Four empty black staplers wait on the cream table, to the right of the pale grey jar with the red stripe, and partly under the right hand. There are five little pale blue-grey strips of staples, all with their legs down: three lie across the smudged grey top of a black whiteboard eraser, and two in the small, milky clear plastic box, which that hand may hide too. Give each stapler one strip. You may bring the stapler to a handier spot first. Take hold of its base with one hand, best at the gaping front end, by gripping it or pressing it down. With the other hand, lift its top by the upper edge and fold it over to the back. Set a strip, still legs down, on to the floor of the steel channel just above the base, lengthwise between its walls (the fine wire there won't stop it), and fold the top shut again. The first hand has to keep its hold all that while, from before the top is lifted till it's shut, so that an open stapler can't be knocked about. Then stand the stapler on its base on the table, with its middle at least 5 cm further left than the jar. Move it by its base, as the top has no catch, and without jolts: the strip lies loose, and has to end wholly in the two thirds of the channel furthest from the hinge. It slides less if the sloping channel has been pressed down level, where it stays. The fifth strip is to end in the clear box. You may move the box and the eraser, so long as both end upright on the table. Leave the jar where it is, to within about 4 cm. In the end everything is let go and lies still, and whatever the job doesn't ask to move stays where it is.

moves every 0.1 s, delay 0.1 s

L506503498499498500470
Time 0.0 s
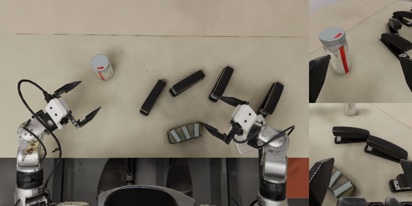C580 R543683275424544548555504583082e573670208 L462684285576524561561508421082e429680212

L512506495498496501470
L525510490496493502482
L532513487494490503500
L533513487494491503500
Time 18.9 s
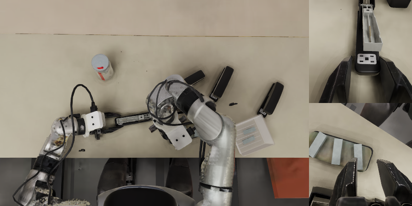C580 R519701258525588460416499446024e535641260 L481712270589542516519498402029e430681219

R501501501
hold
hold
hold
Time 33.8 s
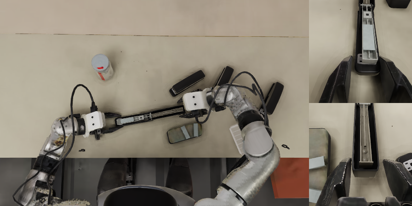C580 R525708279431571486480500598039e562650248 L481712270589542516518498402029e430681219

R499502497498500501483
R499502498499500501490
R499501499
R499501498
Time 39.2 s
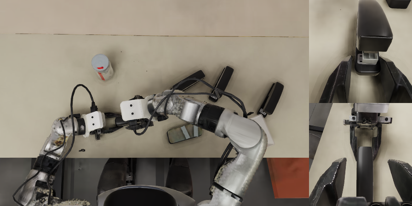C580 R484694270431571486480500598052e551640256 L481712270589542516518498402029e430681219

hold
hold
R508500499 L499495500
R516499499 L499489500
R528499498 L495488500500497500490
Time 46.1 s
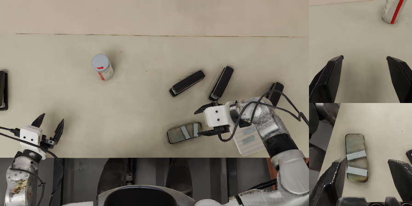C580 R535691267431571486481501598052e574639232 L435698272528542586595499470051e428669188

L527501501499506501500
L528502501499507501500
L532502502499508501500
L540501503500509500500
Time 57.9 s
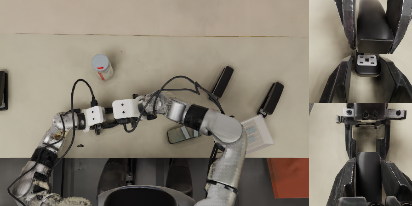C580 R478705273430571487482500598026e545652258 L481712273589543516518498402029e429678224

R501502499
R501502498
R501502499499500500506
R501501499
hold
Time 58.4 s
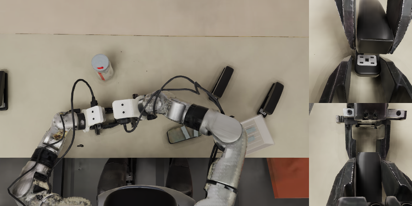C580 R478705273430570487482500598026e545652258 L481713273589543516518498402029e429678224

hold
R503496500
R505490500
R512480501
R517471504 L498501501
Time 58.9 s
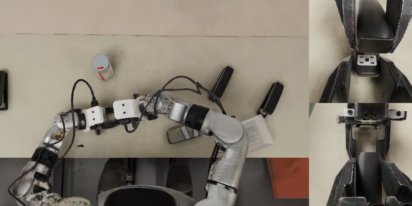C580 R478705273430570487482500598026e546652258 L482712273589542515518498402029e429678224

R525467505 L496504500
R530467506 L496504500
R534472507 L497504500
R534476506 L498503500
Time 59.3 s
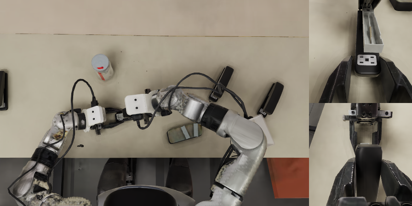C580 R488694274431571487482500598026e554644255 L482712273590542515517498402029e429678224

R523483505 L498502501
R525488507e515500489 L498502501
R531490509e516502487 L498502501
R527491509 L498502502
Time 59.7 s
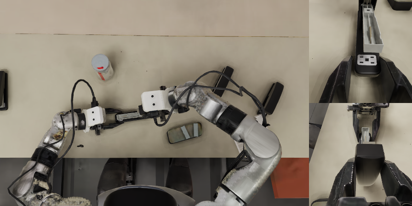C580 R497690275431571486481502598027e559642251 L482712273590542514516499401029e429678224

R528497509 L499502502
R533503510 L499502501
R530503509
R529509509
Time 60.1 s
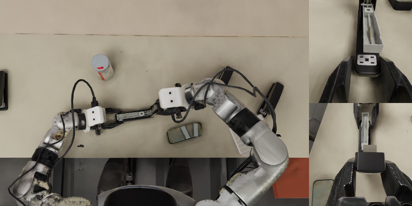C580 R508690278430570485481501598027e564644247 L482712273590542515517498401029e429678224

R531515508
R529513508
R526518507
R526524506
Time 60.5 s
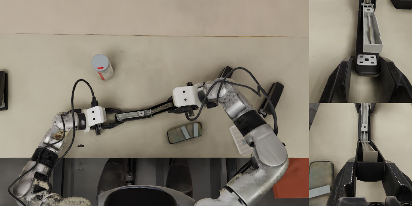C580 R516695279429569486481501598027e565647246 L482712273589542515518498402029e429678224

R525528506
R520526505
R513516504501501498518
R509507503501501498518
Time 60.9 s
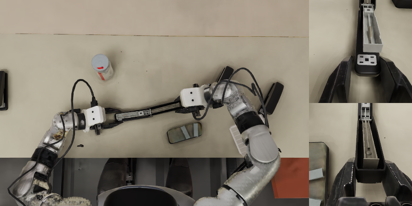C580 R522705280430570485481501598030e564653246 L481713273589543516518498402029e429678224

R504499503502501500511
R503497504 L502499497
R502497504 L502499497
R502497504 L502499498
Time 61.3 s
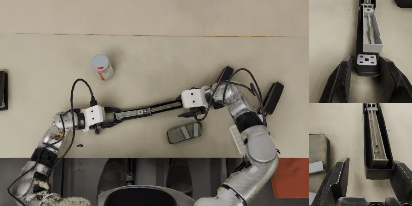C580 R523707280431571484480502598044e563654246 L481713274589543517519499402029e429678224

R501497503 L502499498
R500498503 L502499498
R500498502 L502499498
R499498502 L502499498
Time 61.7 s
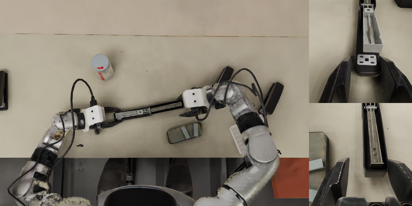C580 R524706280431571486481501598044e564654246 L481713274589543517519499402029e429678224

R498499501 L502499499
R499490501
R499481500
R499474499499497499479
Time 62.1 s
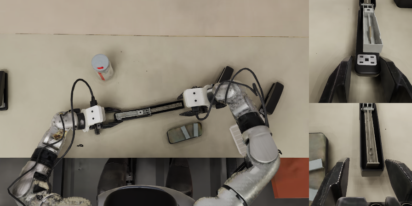C580 R524704281431571487482500598044e564653246 L481713274589543516519498402029e429678224

R499472497499495499479
R500483495500488498489
R502494492500483497500
R502501492501479496500
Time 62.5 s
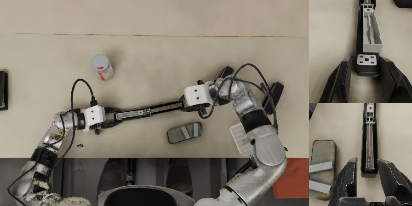C580 R524696280433572480473501596024e565649246 L481713273589543516519498402029e429678224

R504502493503478495500
R504502493503477495500
R505502493503477495500
R505502493504477496500
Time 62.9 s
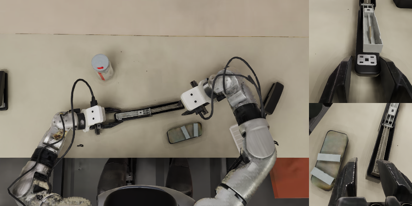C580 R524697277444575464448501585024e560650250 L481713273589543516519498402029e429678224

R505502493504477496500
R505503492503477496500
R507506491502478496500
R509507490502478496500
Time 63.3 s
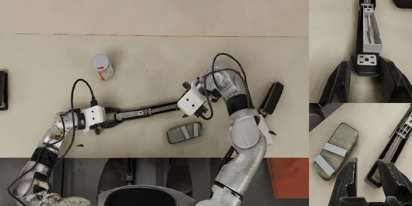C580 R524697275458579454426499567024e553648255 L481713273589543516519498402029e429678224

R509506491502478496500
R509505492503478496500
R509504493503477496500
R509504494504477496500
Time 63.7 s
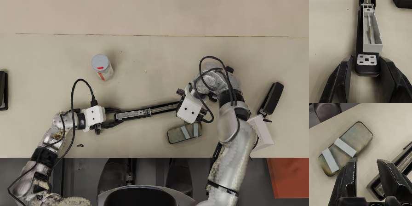C580 R525699271473581448410499544024e546645258 L481713273589543516519498402029e429678224

R509503494504477496500
R509503494504477496500
R509503494505477497500
R509504494505476497500
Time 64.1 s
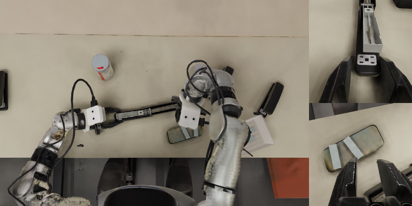C580 R526699268488584447402498518024e542645259 L481713273589543516519498402029e429678224

R510503494505476496500
R510503493505477496500
R510503494506477496500
R509503496504483497500
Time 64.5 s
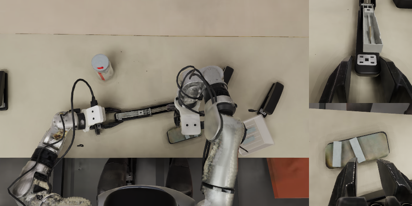C580 R526700265502586450400497491024e540643260 L481713273589543516519498402029e429678224

R508503497505484497500e510499498
R506502497505483498500e512501497
R505502497504486498500
R503502499503489498500
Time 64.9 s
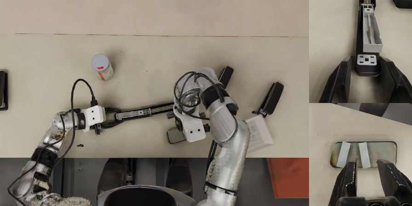C580 R528701263512589455404498472024e543641259 L481712273589543516519498402029e429678224

R504502499502491498500
R504503499501494498500
R504502500501497498500
R505502500
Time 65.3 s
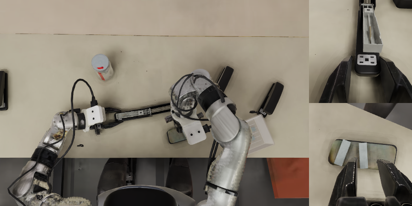C580 R528701263516590458407499463024e543642259 L481712273589543516519498402029e429678224

R504502500
R504502500
R504502500
R503501500
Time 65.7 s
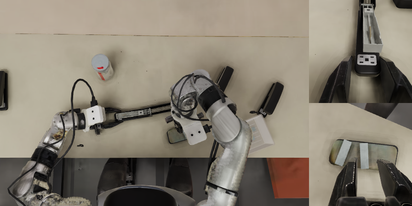C580 R528701263516590459408499462024e543642259 L481712273589543516519498402029e429678224

R503501500
hold
hold
hold
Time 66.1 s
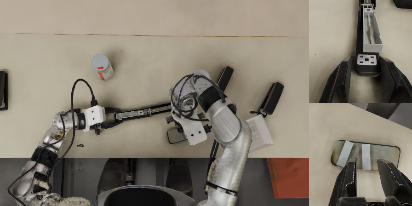C580 R529701263517590459408500462024e543642259 L481712273589543516519498402029e429678224

hold
R499506501500499500500
R499511501500497500500
R498515502500495501500
R498515502501495501500
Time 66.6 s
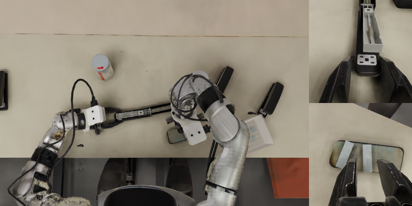C580 R529704262518589459408501461024e543644259 L481712273589543516519498402029e429678224

R498511503501497501500
R498507503
R498502502
hold
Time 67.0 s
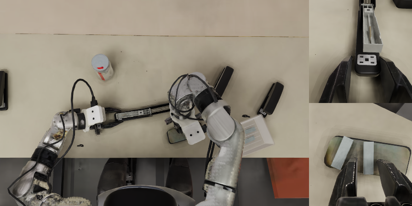C580 R529708263519589460409500458024e542649259 L481712273589543516519498402029e429678224

hold
hold
R498501500500499500485
R498501500500499500485
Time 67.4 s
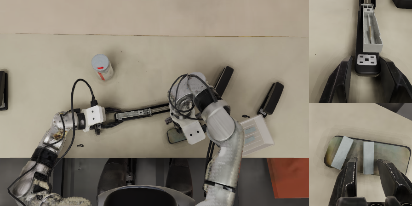C580 R529708263519590460410500457021e542649259 L481712273589543516519498402029e429678224

R499501499500500500492
R498501499
R498500499
hold
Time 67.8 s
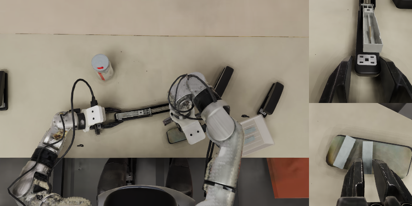C580 R529708263520590461410501457012e542649259 L481712273589543516519498402029e429678224

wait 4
R498494499500501501500
R497488500500503501500
R494488501500508500500
R491491504501514500500
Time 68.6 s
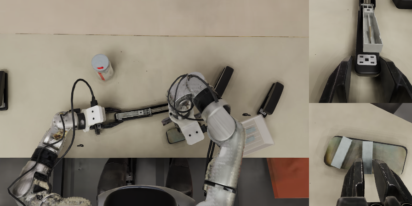C580 R528706263518590460409500459012e542647259 L481712273589543516519498402029e429678224

R487494504501519500500
R485494505502522501500
R484494506503523500500
R483494507503523500500
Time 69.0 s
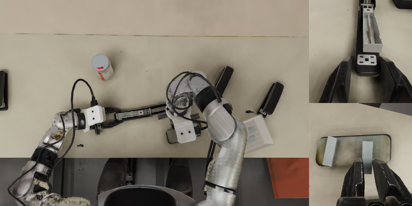C580 R524705264510590458403500477012e542644259 L481712273589543516519498402029e429678224

R482494506502523500500
R483494506502524500500
R483493506502524500500
R483493507502524500500
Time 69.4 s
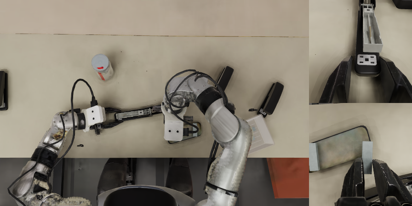C580 R517703266498591460400501508012e543640259 L481712273589543516519498402029e429678224

R482493507502524500500
R482493506503524500500
R482493506503523499500e505491497
R483494506502523499500e504493498
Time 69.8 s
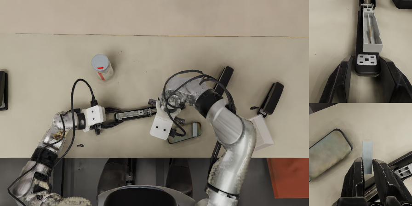C580 R511702268488593465407501536012e544636258 L481712273589543516519498402029e429678224

R480493507502523500500
R480492506502523500500
R480491506502524500500
R480492505502523500500
